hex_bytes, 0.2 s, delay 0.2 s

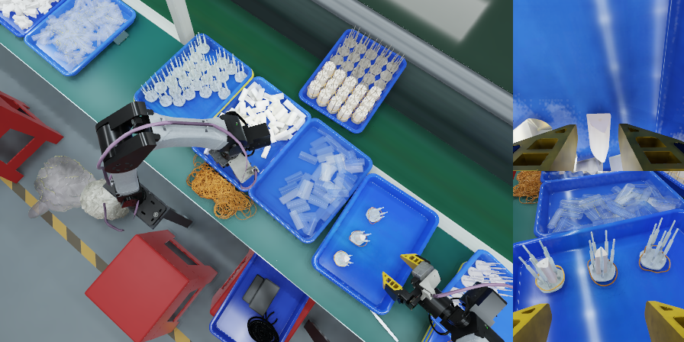R 352 825 -26, -57 43 70, 78 1 63, 62. L -90 923 307, -15 97 17, -77 -1 -63, 28. Camera 947, 0 96 26, 100 0 0

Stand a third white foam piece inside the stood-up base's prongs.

80080080080080080056A8057FD7FD800800800B1D
